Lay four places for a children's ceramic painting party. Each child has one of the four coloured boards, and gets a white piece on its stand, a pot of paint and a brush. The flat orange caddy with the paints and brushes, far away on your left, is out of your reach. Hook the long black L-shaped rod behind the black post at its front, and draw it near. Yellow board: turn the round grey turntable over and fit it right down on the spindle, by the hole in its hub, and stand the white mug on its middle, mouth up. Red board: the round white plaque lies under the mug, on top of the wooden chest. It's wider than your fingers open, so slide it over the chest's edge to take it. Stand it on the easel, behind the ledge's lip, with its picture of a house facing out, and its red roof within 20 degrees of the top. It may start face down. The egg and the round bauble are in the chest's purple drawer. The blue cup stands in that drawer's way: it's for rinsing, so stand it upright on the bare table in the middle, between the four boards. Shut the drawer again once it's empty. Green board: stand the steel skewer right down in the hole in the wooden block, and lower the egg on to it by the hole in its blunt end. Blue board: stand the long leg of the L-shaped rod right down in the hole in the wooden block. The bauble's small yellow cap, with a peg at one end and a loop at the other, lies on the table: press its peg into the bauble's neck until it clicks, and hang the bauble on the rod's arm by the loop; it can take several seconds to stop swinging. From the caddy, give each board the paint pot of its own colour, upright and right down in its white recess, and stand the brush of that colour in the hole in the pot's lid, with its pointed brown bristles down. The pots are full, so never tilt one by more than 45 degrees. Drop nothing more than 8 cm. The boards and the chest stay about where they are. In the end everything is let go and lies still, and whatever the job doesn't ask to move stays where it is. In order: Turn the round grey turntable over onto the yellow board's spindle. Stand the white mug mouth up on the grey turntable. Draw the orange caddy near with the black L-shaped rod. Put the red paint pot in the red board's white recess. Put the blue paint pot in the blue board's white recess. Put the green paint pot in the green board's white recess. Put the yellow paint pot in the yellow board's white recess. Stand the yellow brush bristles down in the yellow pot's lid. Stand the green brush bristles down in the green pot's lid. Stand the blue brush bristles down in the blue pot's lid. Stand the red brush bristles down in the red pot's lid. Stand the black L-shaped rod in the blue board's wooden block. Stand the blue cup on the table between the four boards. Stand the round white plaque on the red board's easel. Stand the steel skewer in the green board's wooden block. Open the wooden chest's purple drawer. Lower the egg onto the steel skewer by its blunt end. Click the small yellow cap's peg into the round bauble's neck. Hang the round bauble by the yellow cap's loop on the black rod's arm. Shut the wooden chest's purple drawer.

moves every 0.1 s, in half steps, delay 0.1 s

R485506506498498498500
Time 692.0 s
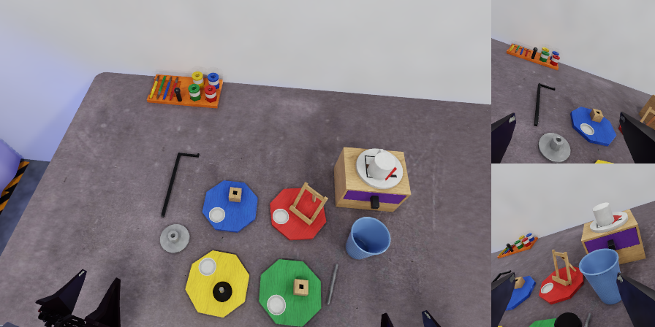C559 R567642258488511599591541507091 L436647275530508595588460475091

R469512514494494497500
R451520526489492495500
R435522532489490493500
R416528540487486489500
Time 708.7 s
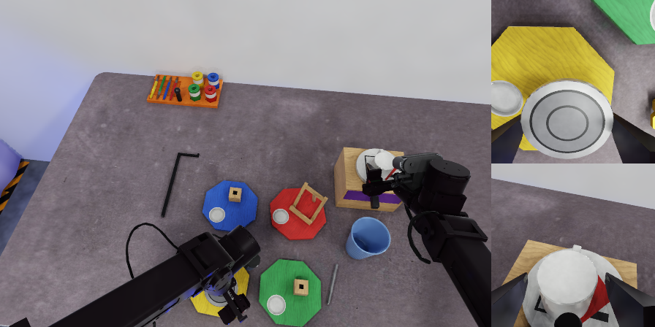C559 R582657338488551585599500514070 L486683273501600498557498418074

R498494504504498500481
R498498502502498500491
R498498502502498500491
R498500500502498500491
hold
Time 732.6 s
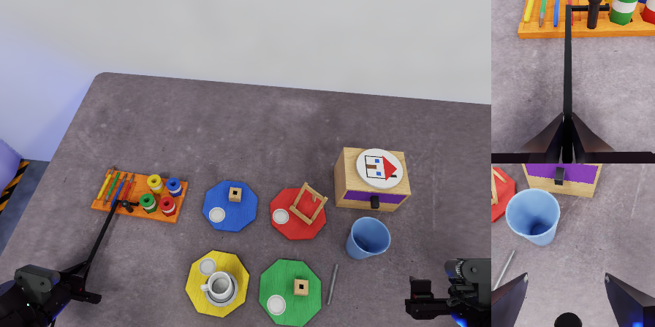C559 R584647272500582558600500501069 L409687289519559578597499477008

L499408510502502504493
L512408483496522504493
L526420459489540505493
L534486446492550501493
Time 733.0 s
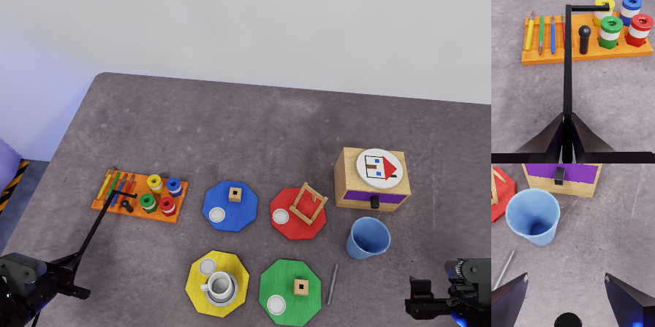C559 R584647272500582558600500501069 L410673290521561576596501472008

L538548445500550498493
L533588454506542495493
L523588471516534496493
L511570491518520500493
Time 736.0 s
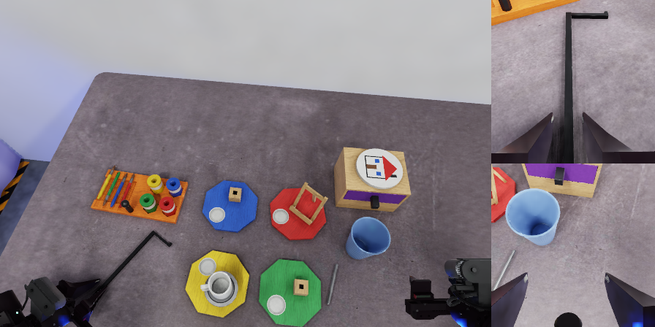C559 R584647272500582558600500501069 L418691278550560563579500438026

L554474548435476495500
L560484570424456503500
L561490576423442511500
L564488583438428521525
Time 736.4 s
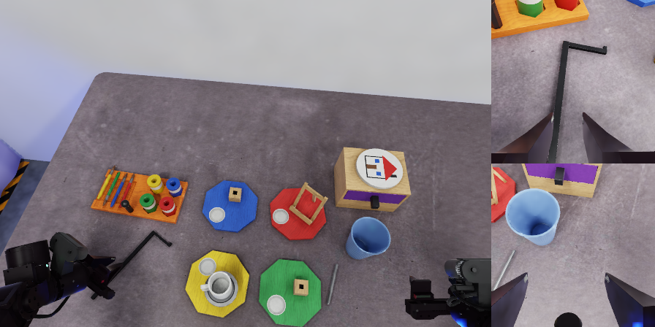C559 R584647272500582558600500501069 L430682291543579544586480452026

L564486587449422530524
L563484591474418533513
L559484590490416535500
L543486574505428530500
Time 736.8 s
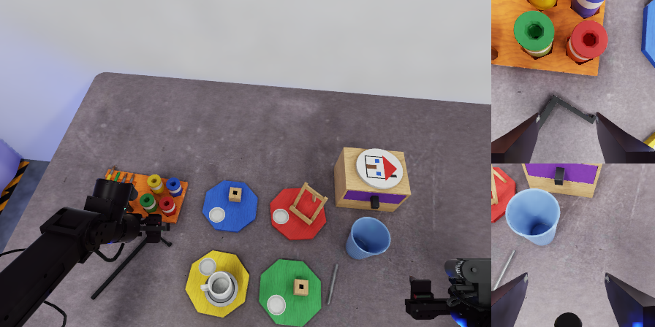C559 R584647272500582558600500501069 L446678309512594532599488498049

L527488561515442522500
L508492539514460517500
L501496526511476511500
L493498513505486507500
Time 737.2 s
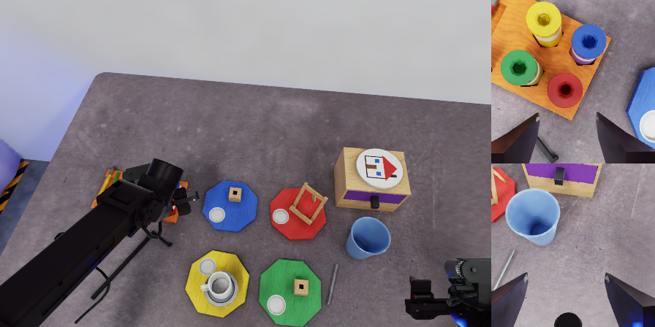C559 R584647272500582558600500501069 L454676319492592538596498526050

L491500509503492508500
L491502505503496508500
L489502505503498506500
L489502505501498506500
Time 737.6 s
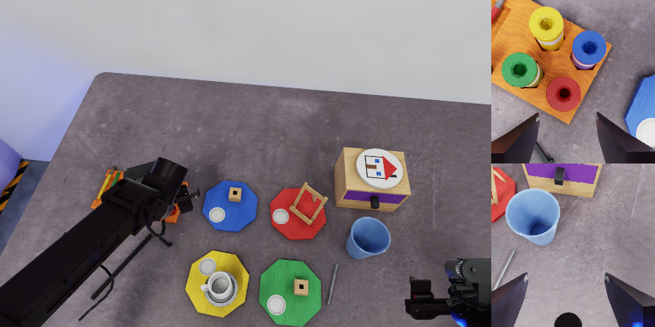C559 R584647272500582558600500501069 L455675320489592539595498531050

L489502505501498506500
L490502503
L494502503
hold
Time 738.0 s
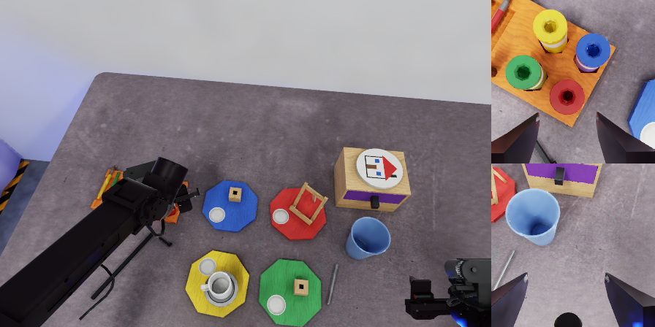C559 R584647272500582558600500501069 L453675320487591539595500532050

hold
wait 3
L497514508
L496530515
L496540519
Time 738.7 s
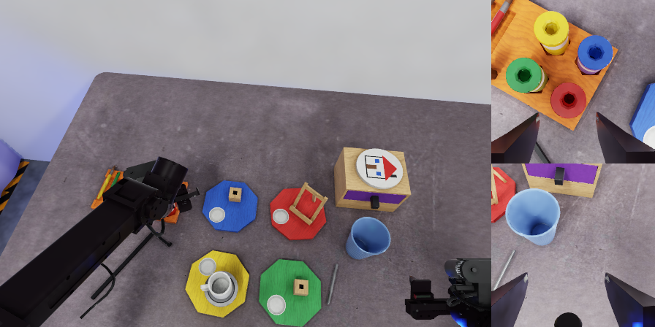C559 R584647272500582558600500501069 L453676321486591539595501532050

L496544519
L498538516
L500532514502500498500
L503518508502500498476
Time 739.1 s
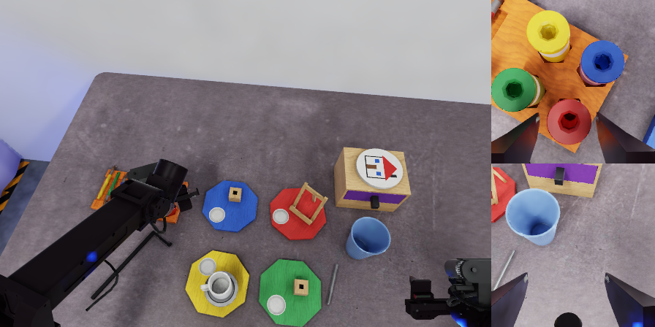C559 R584647272500582558600500501069 L451684324486591539595501532050

L502508502500500498476
L502502500500500498487
L502502498500500498491
L502502498500500498491
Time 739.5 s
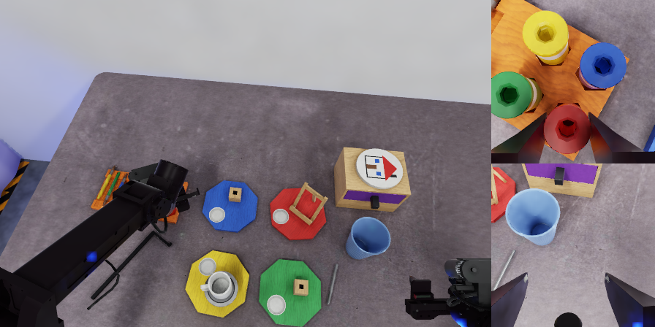C559 R584647272500582558600500501069 L451686326486591540595501533036

L502502498500500498491
L504478498
L506454497
L542448495500516498490
L580456493500530498490
L615472485496546500490
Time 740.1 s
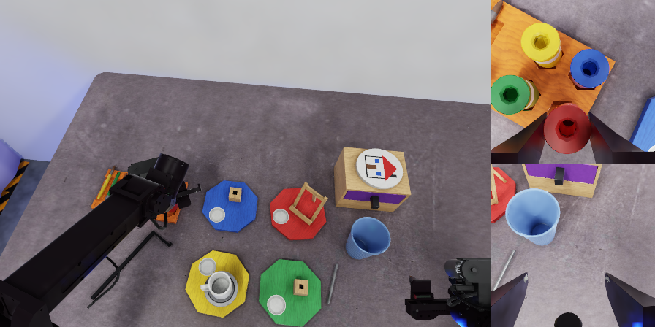C559 R584647272500582558600500501069 L456679326488591541596500528036

L627476484496550500490
L631482483496552500490
L633484485498554500490
L631492485498554502490
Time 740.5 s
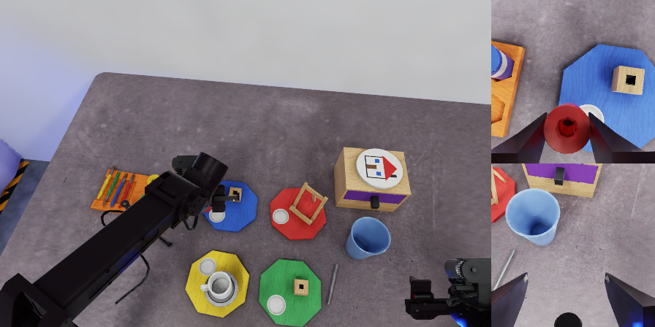C559 R584647272500582558600500501069 L480675324502591541600499496036

L631496483498554502490
L631504481498554500490
L633508481500556500490
L623514482500552500490
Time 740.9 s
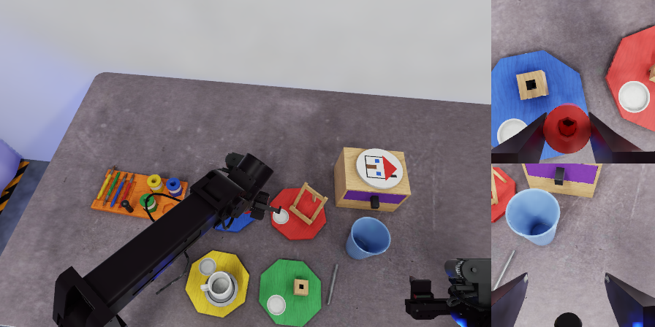C559 R584647272500582558600500501069 L505675322516591538593500463036

L613516483500548500490
L573528488500532502490
L537542490500518502490
L514528496500508500490
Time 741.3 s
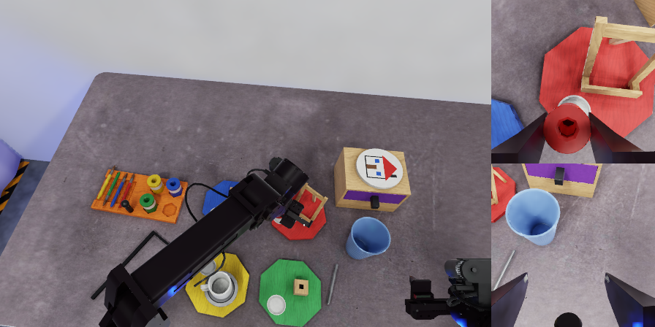C559 R584647272500582558600500501069 L523678320525591534581500441036

L510510501
L508500499
L506500499
L506500497
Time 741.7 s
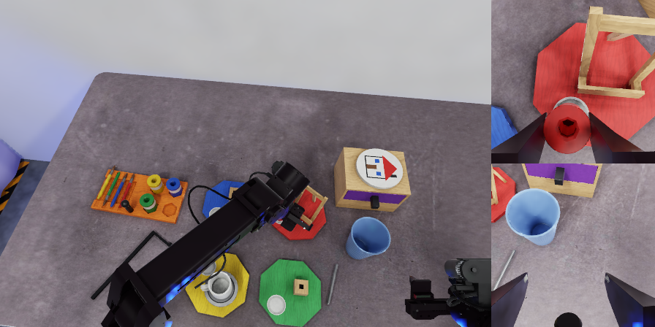C559 R584647272500582558600500501069 L524682320525591533579500439036

L506498497
L504498500
L504498500
hold
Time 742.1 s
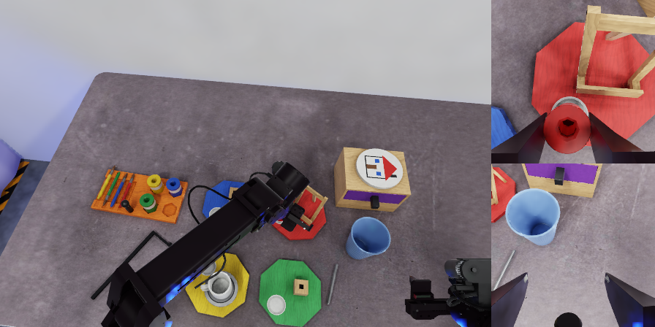C559 R584647272500582558600500501069 L524682319525591533579500439036

hold
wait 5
L500504500498500502490
L500508500496500502490
L496514498
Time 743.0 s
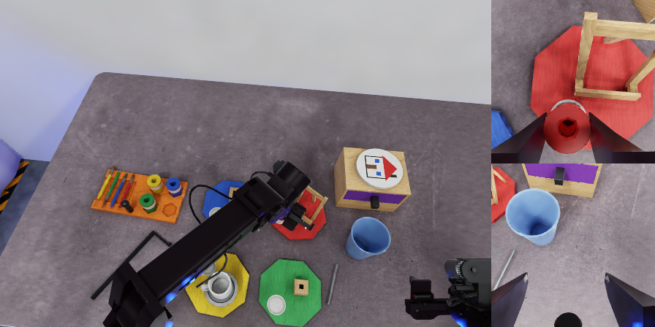C559 R584647272500582558600500501069 L525682320526591533579500439036

L496518496
L496518500
L496518500
L498514502
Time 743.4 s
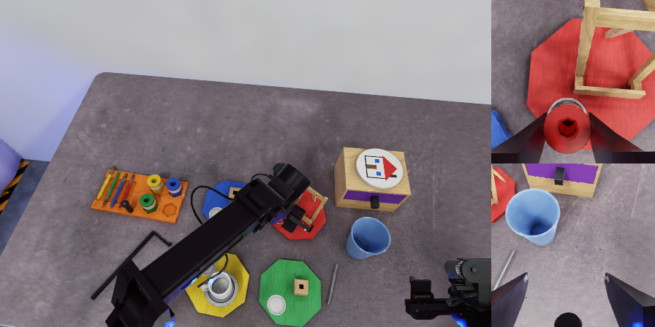C559 R584647272500582558600500501069 L525684319525592532579500438036

L498508500
L496504500
L496504500
L496504500
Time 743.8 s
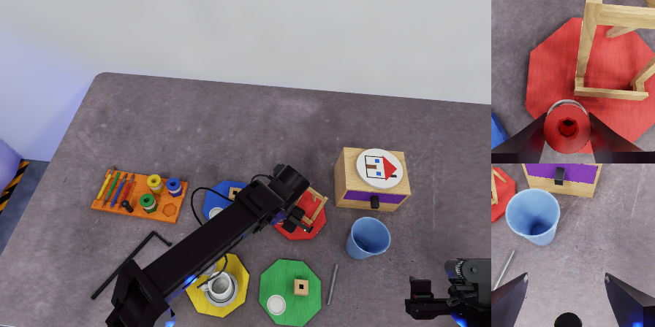C559 R584647272500582558600500501069 L525685320525591532579500438036

L496504500
L496504500
L496504500
L496504498
L496502498
L496502500
L496502500
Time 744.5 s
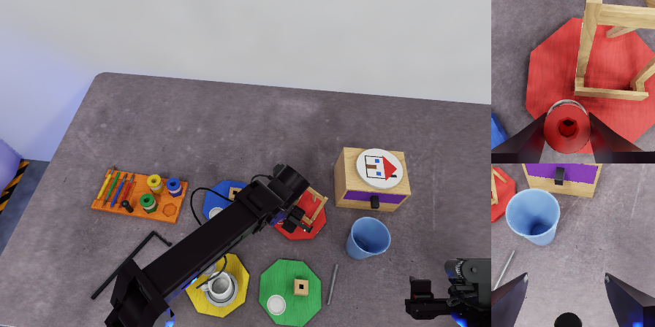C559 R584647272500582558600500501069 L525685320526591532579499438036

L496502498
L496502498
L498502498
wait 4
L498502500500500500515
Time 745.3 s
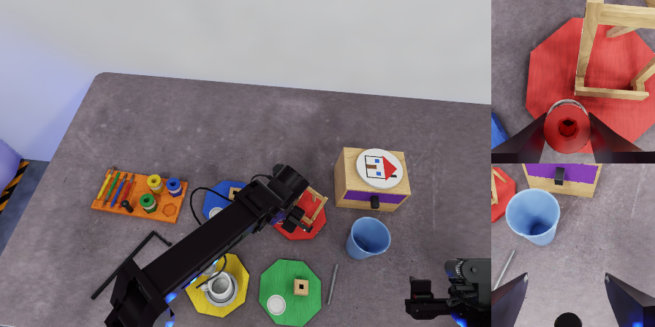C559 R584647272500582558600500501069 L525685320526591532579499438036

L500502500500500500515
L502500502500500500511
L507492505
L506492503
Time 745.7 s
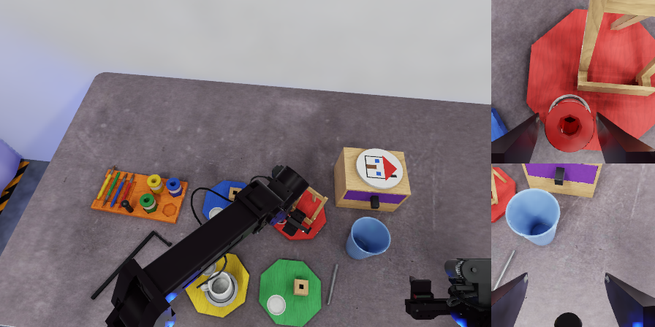C559 R584647272500582558600500501069 L524687319524592531579500439050

L504494502
L504496502
L500472496
L493450493
L469432495500498498500
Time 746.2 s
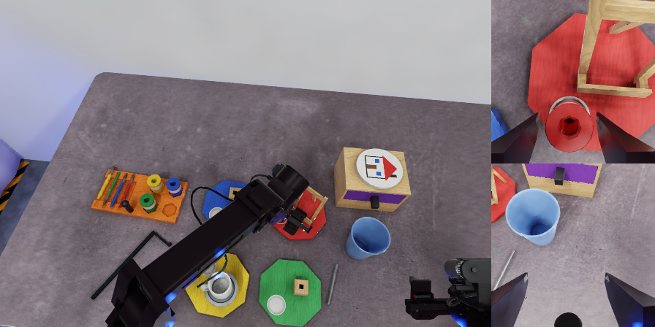C559 R584647272500582558600500501069 L524685319524592531579500439050

L450424504500494498500
L415448518492470501500
L392478522486448502500
L376498526482430502500
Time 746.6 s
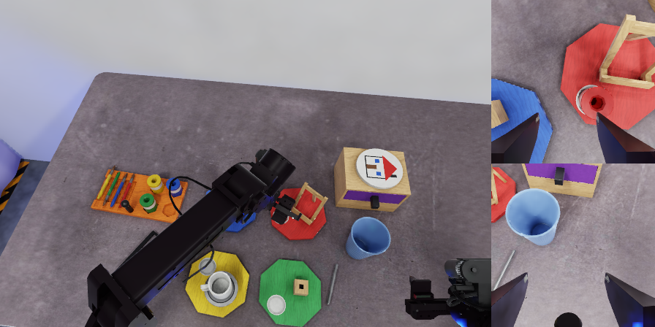C559 R584647272500582558600500501069 L513673321522592532585498448050

L375498530484422502500
L377496530486418502500
L376498526488418503500
L374498526490418503500
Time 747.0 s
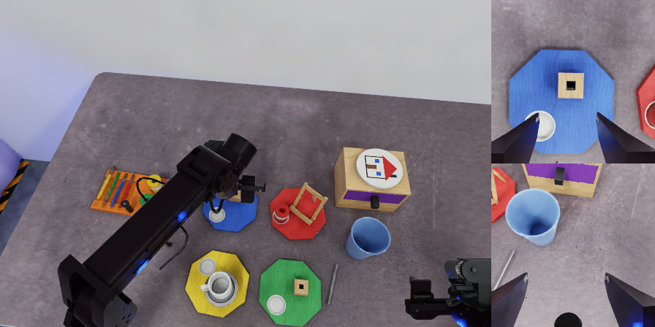C559 R584647272500582558600500501069 L493673327507595530599496488050

L374494528492418503500
L380496528494426505500
L386506523495436507500
L411514514495460507500
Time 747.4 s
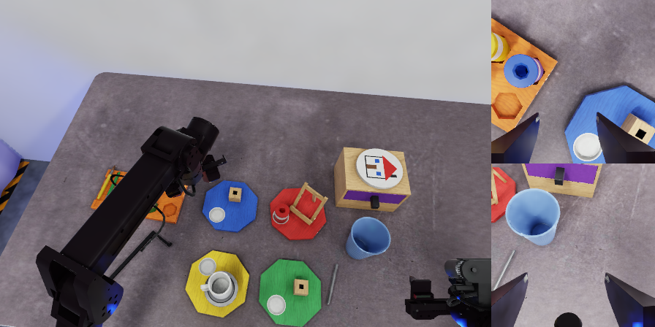C559 R584647272500582558600500501069 L467672334491597524590498543050

L431512512496478504500
L466508504498490502500
L486502500
L498498496
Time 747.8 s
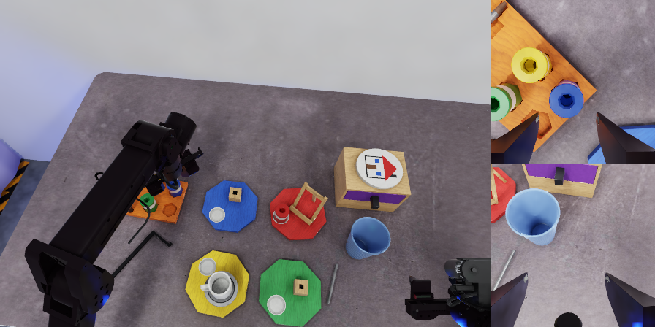C559 R584647272500582558600500501069 L456674337486597521583500555050

L500498496
L500498496
L499498494
L498498496
L498496498
L498496498
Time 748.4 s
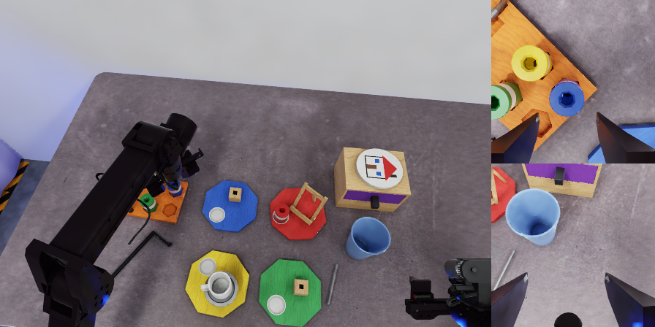C559 R584647272500582558600500501069 L456675336486597520583500556050

hold
hold
hold
hold
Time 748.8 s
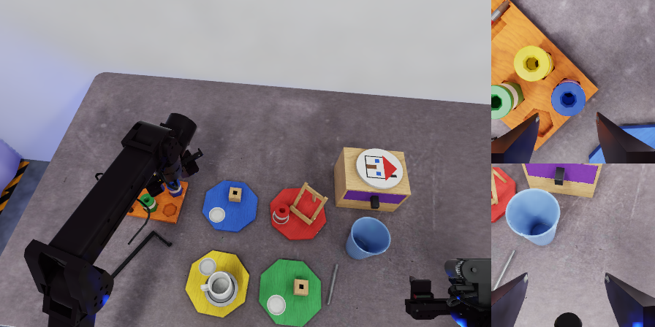C559 R584647272500582558600500501069 L456674336486597521583501556050

L496518504
L495536509
L494548515
L490552517
L492552515
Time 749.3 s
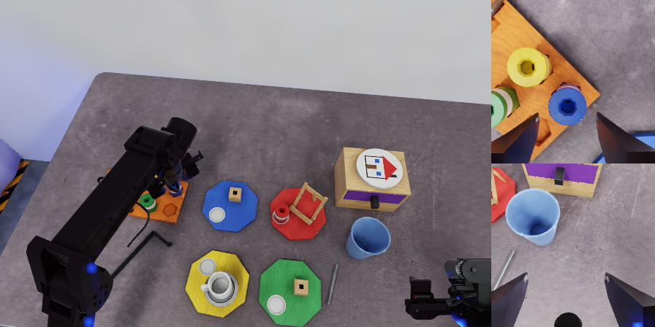C559 R584647272500582558600500501069 L456680337486597521583500556050

L493546511
L497528508500502500476
L496514504500502500476
L496510502500502500486
